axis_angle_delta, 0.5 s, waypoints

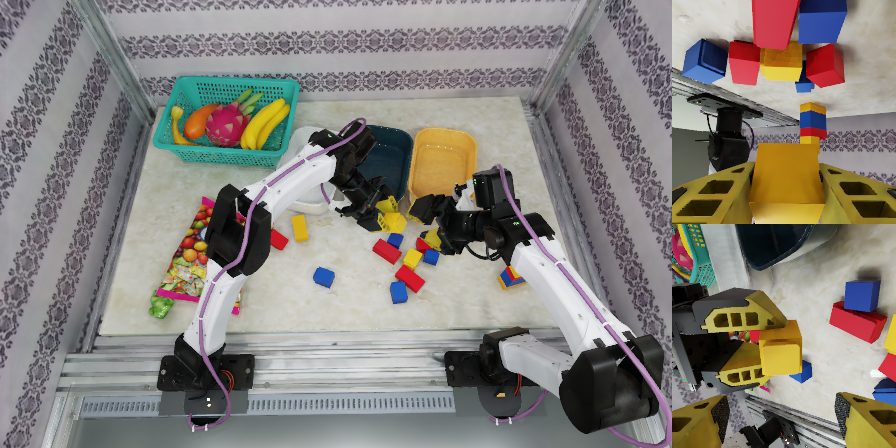R 253 -148 177, 38 68 -63, -33 -53 -78, 61. L 289 -93 132, -38 -66 -65, 87 -50 -1, 31. Camera -164 10 939, 49 1 -87, -1 -100 -2

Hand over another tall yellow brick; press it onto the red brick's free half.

right position: 0.1 -0.1 0.3; rotation: -0.23 -0.93 -0.29 1.1; gripper: 6.2
left position: -0.2 0.2 0.0; rotation: 0.40 0.16 -0.90 0.1; gripper: 0.0
